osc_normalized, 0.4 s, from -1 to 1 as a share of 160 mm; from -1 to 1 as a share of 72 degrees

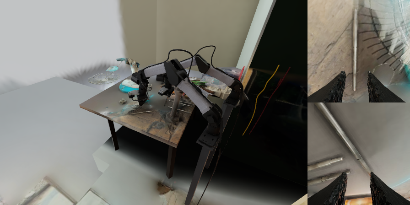R 483 -61 45, 6 -14 -99, 99 -11 8, 33. L 529 239 92, 14 10 -98, 80 -60 6, 33. Camera -78 815 645, 53 -64 -55, -77 -64 0

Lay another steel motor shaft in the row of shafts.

[0.074, -0.024, -0.033, 0.144, 0.027, 0.343, 0.28, 0.000, 0.000, 0.000, 0.000, 0.000, 0.000, 0.28]
